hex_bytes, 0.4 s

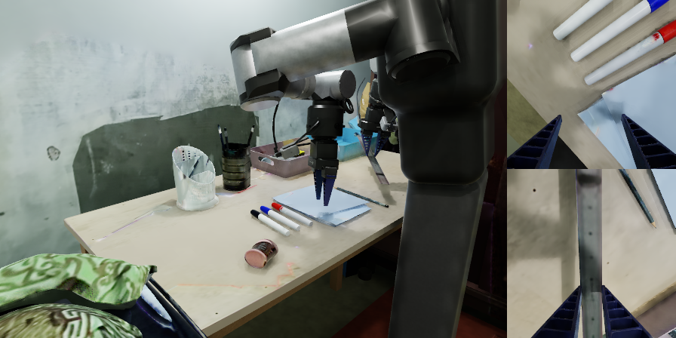R 377 335 1151, -9 100 -1, -100 -9 2, 25. L 166 368 860, -9 98 -20, -7 19 98, 74. Camera 435, 0 32 95, 100 1 0

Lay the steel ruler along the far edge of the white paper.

85CAB48A87547D0A82FFF99F6868568B58A158D47E
